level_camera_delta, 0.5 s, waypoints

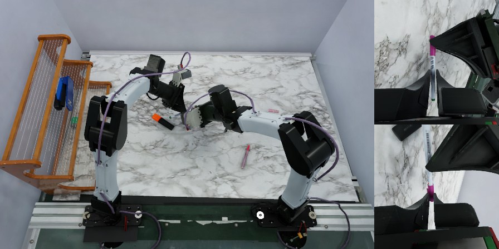R 46 865 560, -64 62 46, -24 -72 65, 11. L -15 855 547, 79 61 -1, 41 -55 -73, 11. Camera 951, 0 87 49, 100 0 0

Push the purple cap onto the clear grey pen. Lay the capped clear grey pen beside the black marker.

R474497484497488508489 L521491520505491489489
